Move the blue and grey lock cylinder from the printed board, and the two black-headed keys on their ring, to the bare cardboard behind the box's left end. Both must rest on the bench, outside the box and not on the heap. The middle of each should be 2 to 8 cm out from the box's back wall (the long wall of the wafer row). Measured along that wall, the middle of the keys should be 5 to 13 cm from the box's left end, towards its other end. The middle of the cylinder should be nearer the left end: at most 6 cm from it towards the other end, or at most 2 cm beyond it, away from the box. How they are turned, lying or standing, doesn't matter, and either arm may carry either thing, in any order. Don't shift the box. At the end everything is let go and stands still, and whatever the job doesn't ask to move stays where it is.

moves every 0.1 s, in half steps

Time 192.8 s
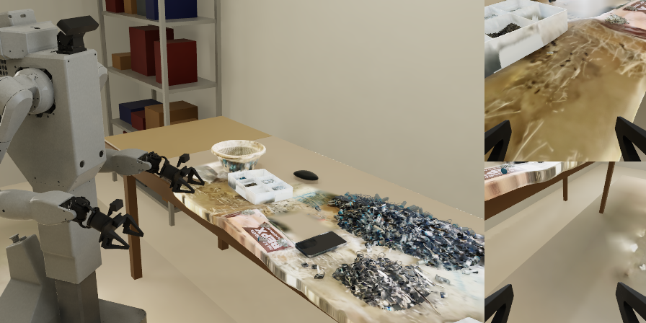C519 R415708647588536470467502406089e268699707 L458709758587536466463501407090e308699811 E500540

L498496477503514507463
R498506501 L493490453507528512463
R498506501 L497480443509534512477
R498506501 L499472441508534510500
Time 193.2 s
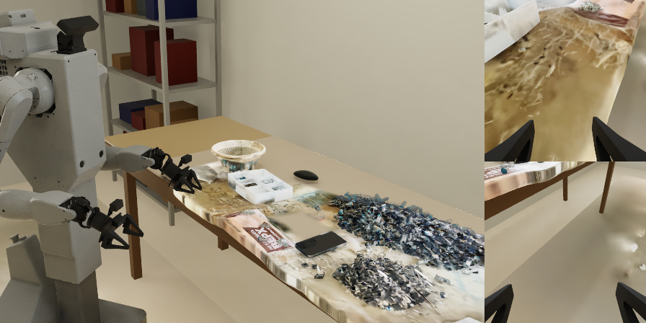C519 R415708647588536470467502406089e268699707 L457709751576546453447501415051e317701818 E500540

R500504500 L499478441509532512500
L497480443511532511500
L497480441510534509500
L498482445512534508500
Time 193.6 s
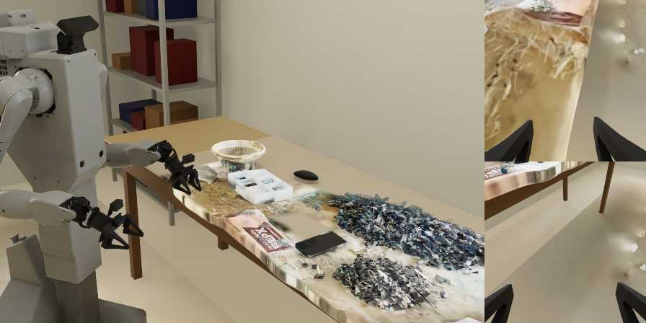C519 R415708647588536470467502406089e268699707 L456705739559555441429500430052e335703826 E500540

L501484446514532508500
L501486446514532508500
L500488444514532508500e677452604
L501488446515532507500e729406639
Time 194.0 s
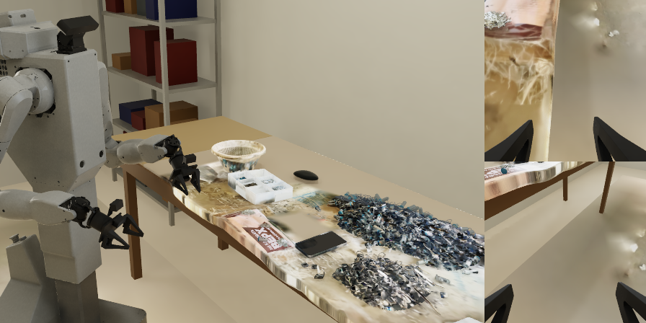C519 R415708647588536470467502406089e268699707 L455701728544561434417500445052e356701833 E500540

L498494445523538508500e759376639
L495500438528546511500e786352620
L498500434532552511500e804332594
L507498433538556509500e814314566
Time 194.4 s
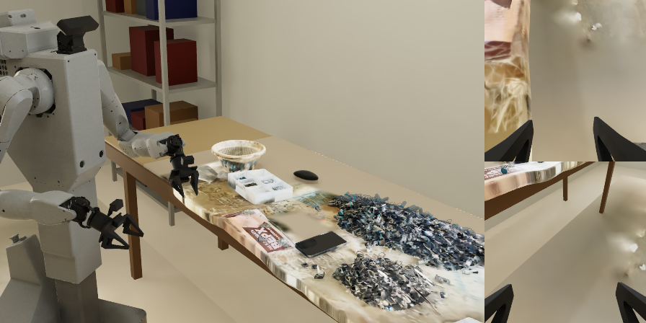C519 R415708647588536470467502406089e268699707 L453700718532564431410499457052e376693842 E500540

L506502431542560510500e820296540
L504510428547566510500e825280515
L507512424553570510500e828266490
L511512423557576508500e833250463
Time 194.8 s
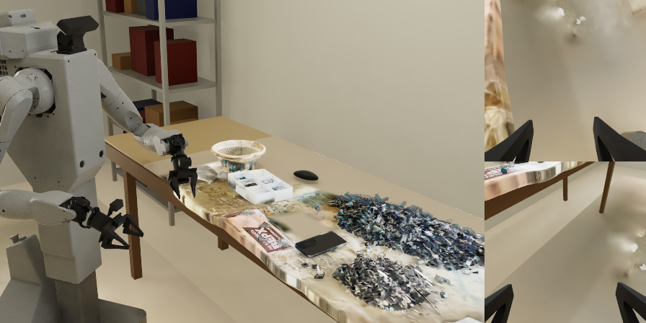C519 R415708647588536470467502406089e268699707 L450698709522568430404500471052e394686843 E500540

L515514417562580506500e833236437
L517516416566584505500e829226413
L524518433563578504500e807230417
L529518435566578500500e798222401
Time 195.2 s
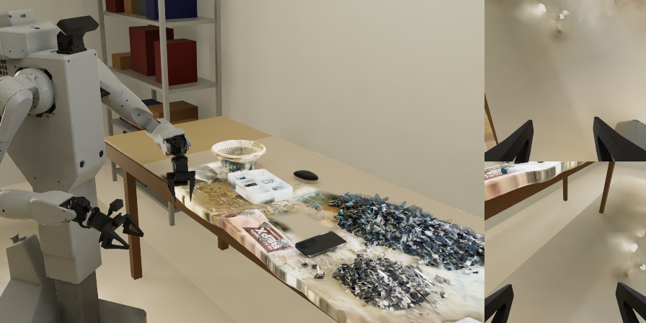C519 R415708647588536470467502406089e268699707 L447698700511571430401500485052e408680839 E500540

L535520440568578498500e788218390
L539518446567574496500e771218390
L544518453566572494500e756218385
L549518460564568493500e741220384
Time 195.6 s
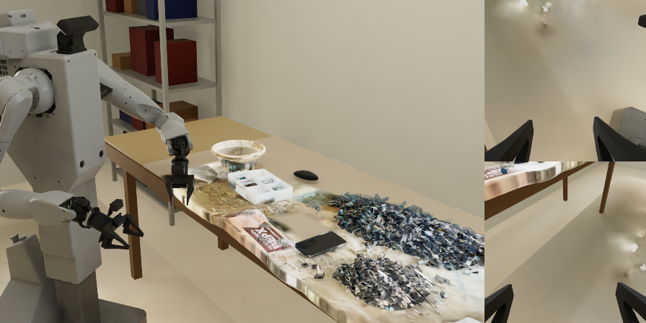C519 R415708647588536470467502406089e268699707 L445698694501576435400500498052e420672834 E500540

L554516467561564492500e723224384
L556514474558560490500e705232387
L558512478558556489500e688242387
L561510481555552487500e672252389
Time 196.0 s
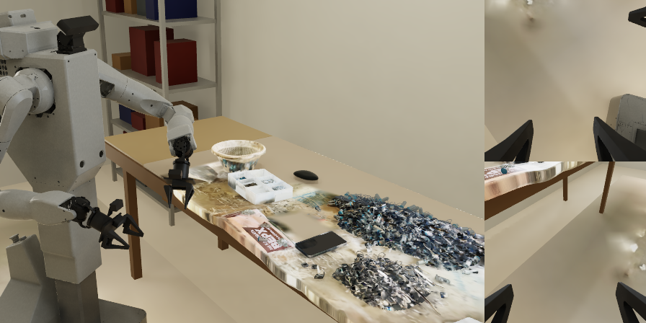C519 R415708647588536470467502406089e268699707 L444699689493580441401499510052e431662828 E500540

L563508485553550486500e655266391
L564506493546542487500e634286404
L564502499542536486500e614308418
L562500506536530488500e595332429
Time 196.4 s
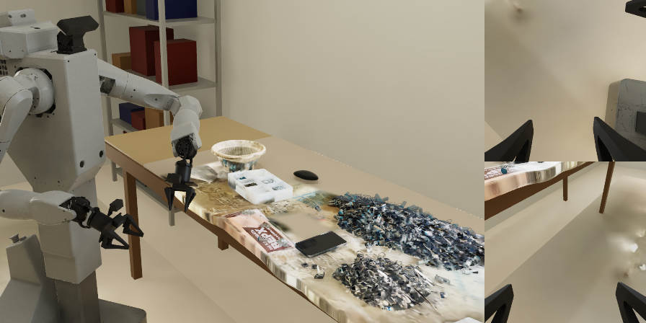C519 R415708647588536470467502406089e268699707 L445700687488585449402499521052e441650822 E500540

L559498508530524489500e577356443
L553496510524518491500e559382454
L544494509518512491500e543410466
L534492504512508493500e529436476
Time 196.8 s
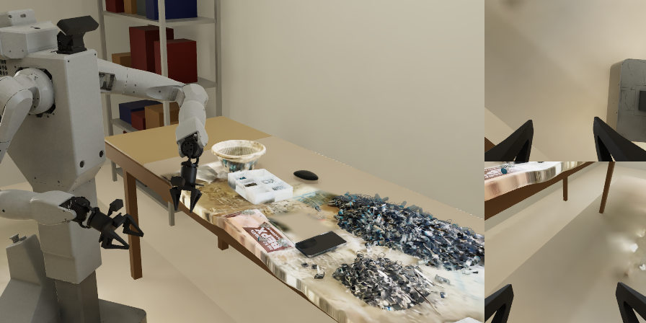C519 R415708647588536470467502406089e268699707 L450701688487591460404499529052e448638817 E500540

L519490499505504496500e514466486
L504494494
L492506497
L489510500
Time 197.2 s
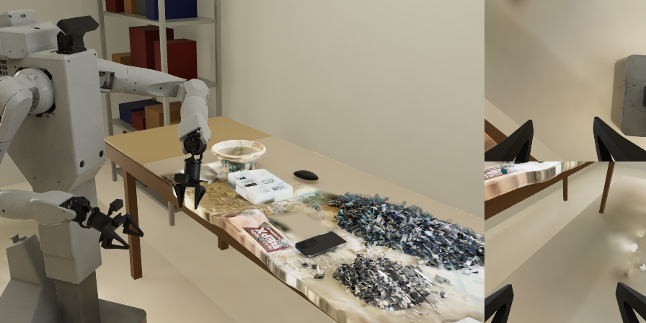C519 R415708647588536470467502406089e268699707 L453698687489591460404501529052e449633816 E500540

L491510499
L494506500
L496504500
hold
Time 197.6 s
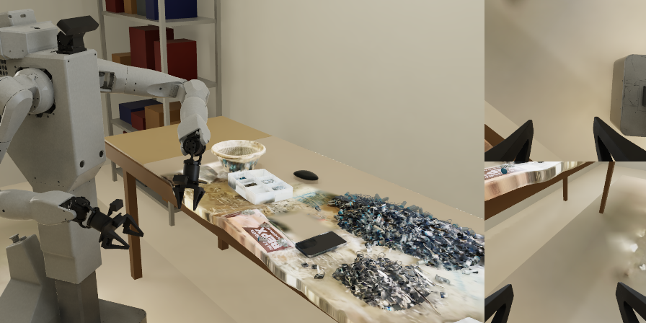C519 R415708647588536470467502406089e268699707 L452699687488591461405501530052e450634816 E500540

B505500500
B510500500
B515500500
B518500500
B520500500
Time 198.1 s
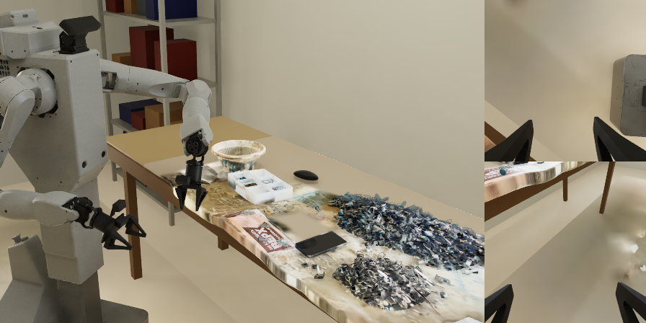C519 R418708646588536470467502406089e271699706 L455699686488591461405501530052e452634815 E500540

B520500500
B520500500
B520500500
B520500500
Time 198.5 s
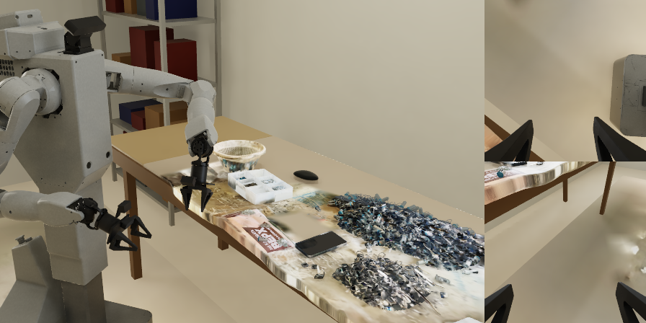C519 R423708645588536470467502406089e276699705 L460699684488591461405501530052e457634813 E500540

B520500500
B520500500
B520500500
B520500500
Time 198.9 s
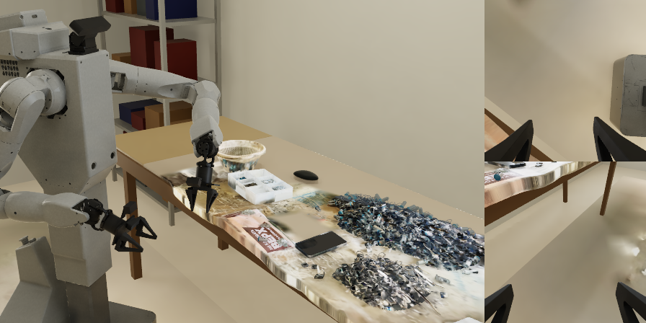C519 R428708643588536470467502406089e280699703 L464699683488591461405501530052e461634811 E500540

B520500500
B520500500
B520500500
B520500500
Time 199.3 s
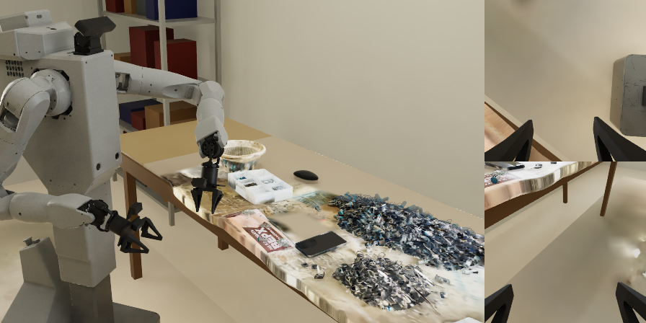C519 R432708641588536470467502406089e284699701 L468699681488591461405501530052e466634809 E500540

B520500500
B520500500
B520500500
B520500500
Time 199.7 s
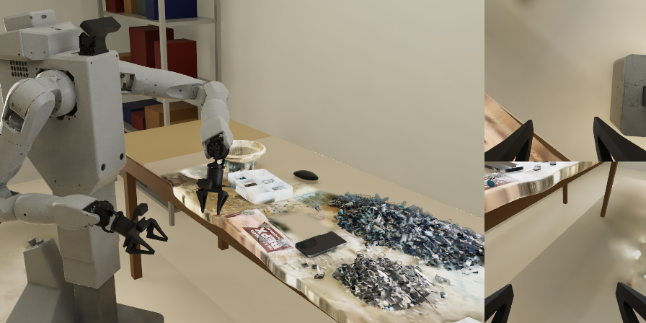C519 R437708639588536470467502406089e289699699 L473699679488591461405501530052e471634807 E500540

B520500500
B520500500
B520500500
B520500500
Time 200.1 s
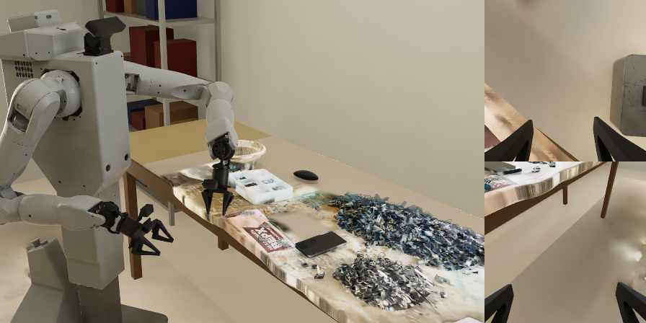C519 R441708638588536470467502406089e294699698 L478699678488591461405501530052e475634806 E500540

B520500500
B520500500
B520500500
B520500500
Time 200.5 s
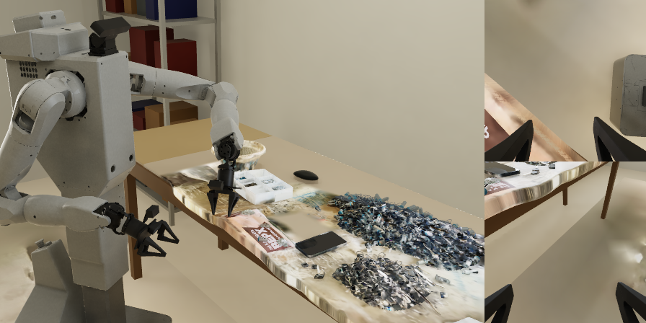C519 R446708636588536470467502406089e299699696 L483699676488591461405501530052e480634804 E500540

B520500500
B520500500
B520500500
B520500500
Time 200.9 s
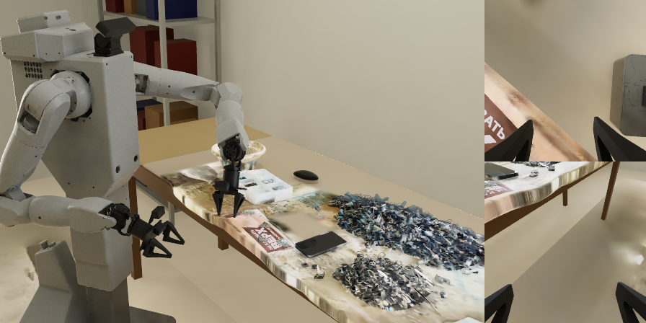C519 R451708634588536470467502406089e303699694 L487699674488591461405501530052e485634802 E500540

B520500500
B520500500
B520500500
B520500500
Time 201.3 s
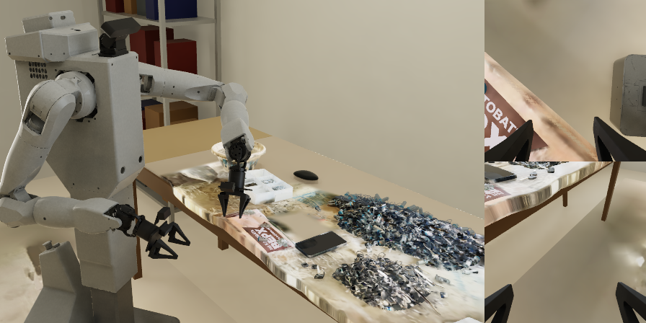C519 R455708632588536470467502406089e308699692 L492699672488591461405501530052e489634800 E500540

B520500500
B520500500
B520500501
B520500500
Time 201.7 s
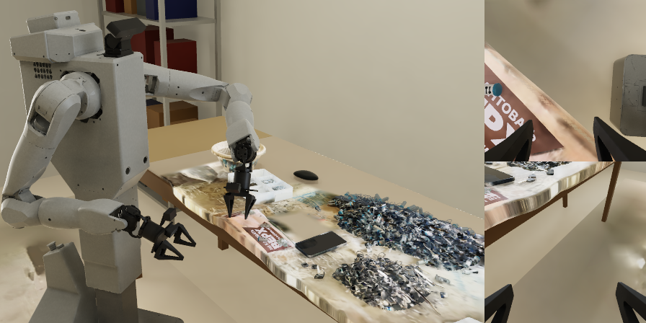C519 R460708630588536470467502406089e313699690 L497699670488591461405501530052e494634799 E500540

B520500500
B520500500
B520500500
B520500500
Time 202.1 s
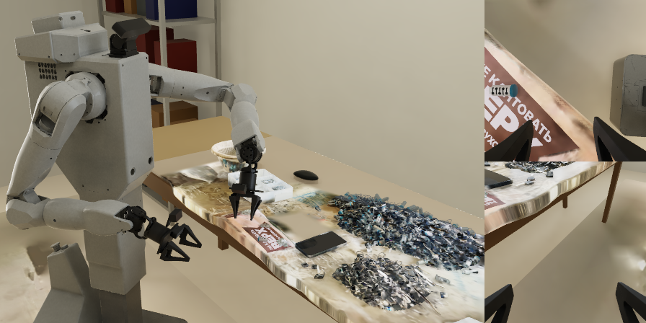C519 R465708629588536470467502406089e317699689 L501699668488591461405501530052e499634797 E500540

B520500500
B520500500
B520500500
B520500500
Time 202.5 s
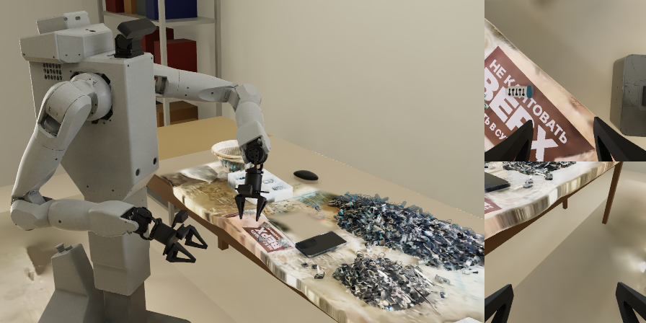C519 R469708627588536470467502406089e322699687 L506699667488591461405501530052e503634795 E500540

B520500500
B520500500
B520500500
B520500500
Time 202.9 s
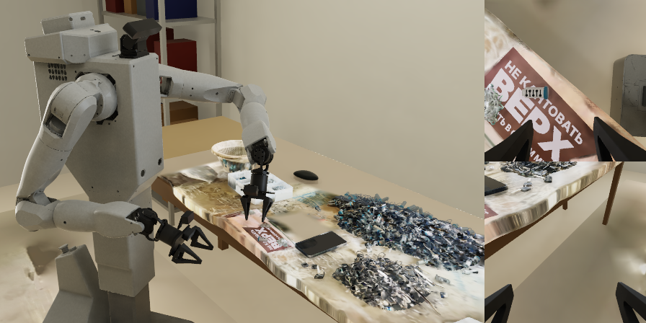C519 R474708625588536470467502406089e327699685 L511699665488591461405501530052e508634793 E500540

B520500500
B520500500
B520500500
B520500500
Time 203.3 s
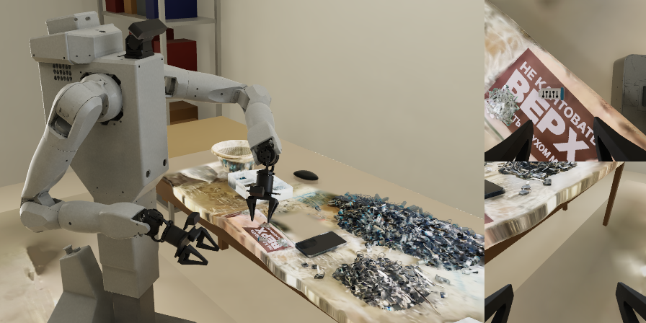C519 R479708623588536470467502406089e331699683 L515699663488591461405501530052e512634791 E500540

B520500500
B515500500
B510500500
B506500500
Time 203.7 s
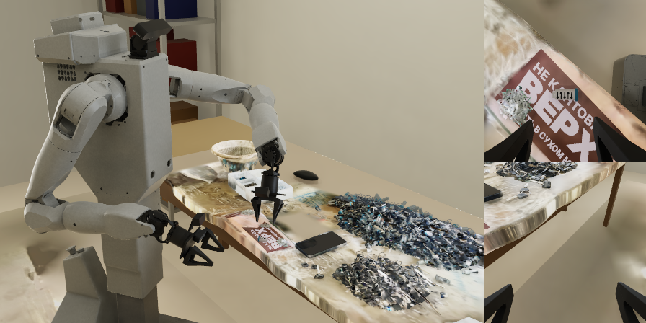C519 R482708622588536470467502406089e335699682 L519699662488591461405501530052e516634790 E500540

hold
hold
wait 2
L496518495
L494536490
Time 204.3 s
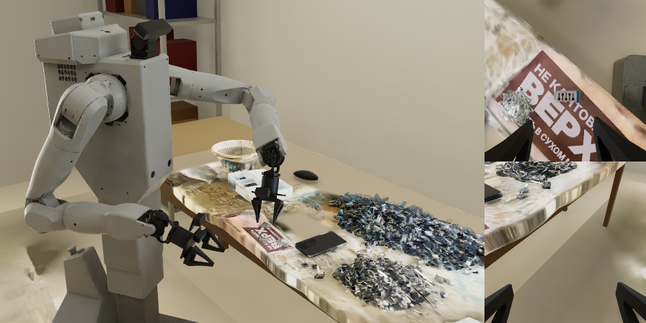C519 R483708622588536470467502406089e335699682 L519700661488591460405501530052e516634789 E500540

L488550485
L486556486
L489546487
L493536488
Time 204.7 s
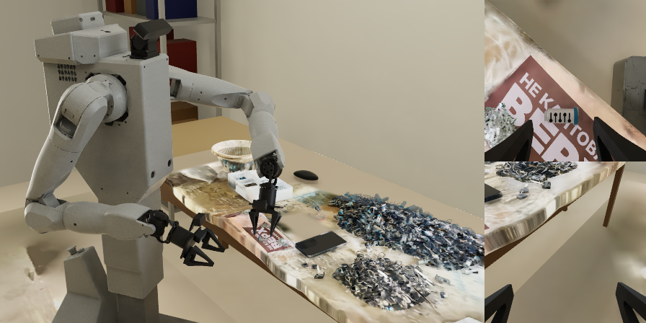C519 R483708622588536470467502406089e335699682 L516710658487591461405500530052e515639786 E500540

L498522490
L500514494
L501512497
L503512501
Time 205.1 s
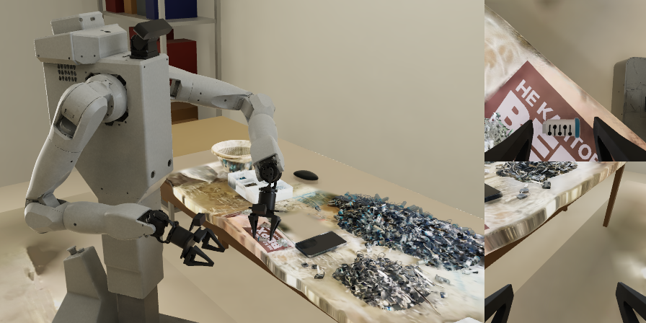C519 R483708622588536470467502406089e335699682 L516712657487591460405500530052e515641784 E500540

L503510501501500497460
L501508502502500499460
L501504502500500500464
L501502502500500500471
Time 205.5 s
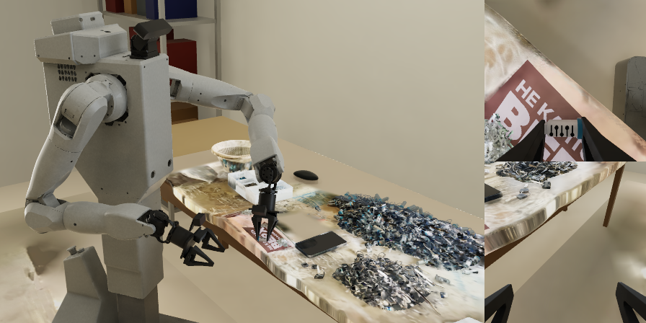C519 R483708622588536470467502406089e335699682 L516713657488591461405501530031e515641784 E500540

L501502502500500500471
L501502502500500500471
L501484502
L501466502
L503444501
L504422499
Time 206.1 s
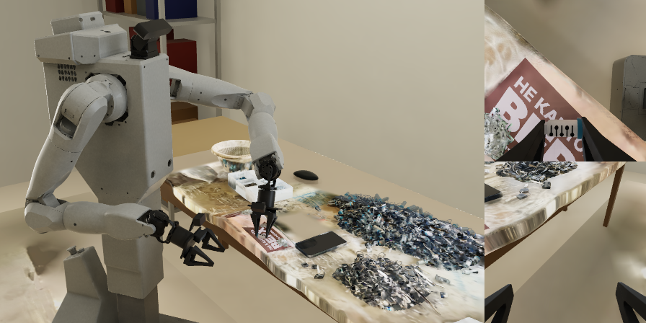C519 R483708622588536470467502406089e335699682 L516708658487591462405500530031e516639785 E500540

L507440495
L506474498
L503496501
L496508506
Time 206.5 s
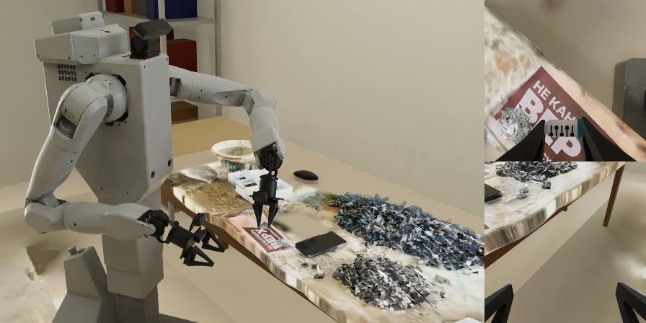C519 R483708622588536470467502406089e335699682 L517701656489591460405501530031e517636785 E500540

hold
L504496499
L502496499
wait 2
L504492528
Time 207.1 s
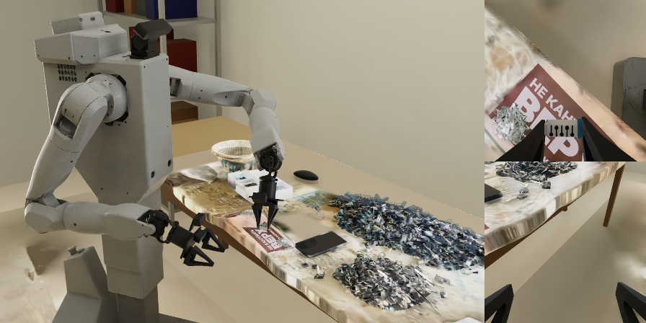C519 R483708622588536470467502406089e335699682 L517702657488591461405501530031e516636787 E500540

L509484557502498499490
L517478573
L523482577503492497490
L519486576506488498490
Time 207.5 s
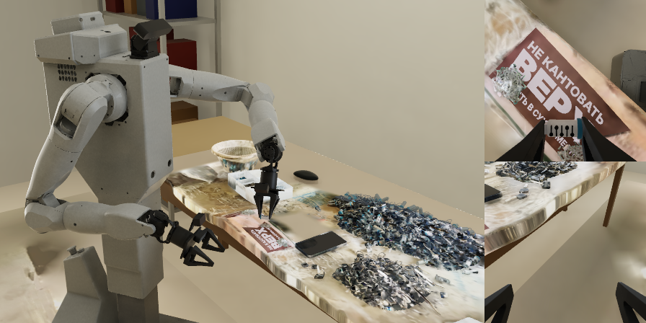C519 R483708622588536470467502406089e335699682 L519698671490592462404500527031e515632798 E500540

L514490576507488497490
L513490574506488498490
L515492573506488498490
L516494575506488498490
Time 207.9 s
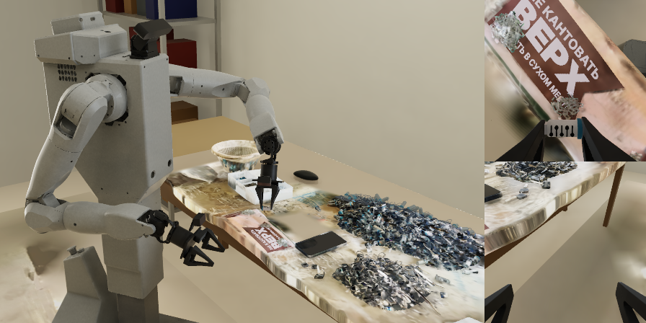C519 R483708622588536470467502406089e335699682 L521698685493594466402500519031e511629810 E500540

L516496575506488498490
L518492575506488498490
L520492574507488497490
L520492574507488497490
